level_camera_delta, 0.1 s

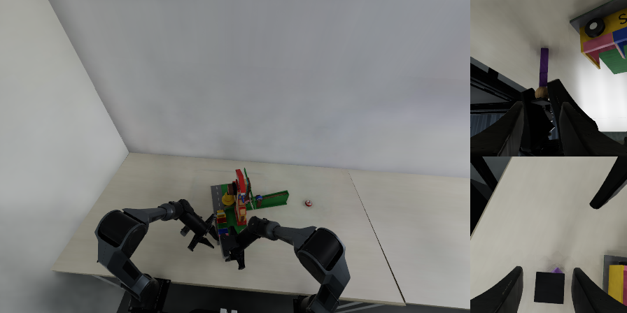R -4 845 247, -49 86 -15, -26 2 97, 39. L -61 810 280, 61 70 -37, 52 0 86, 30. Camera 906, 2 72 69, 100 -3 0

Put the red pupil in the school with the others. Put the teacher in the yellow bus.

R501498500500500500501 L500500500500500500499
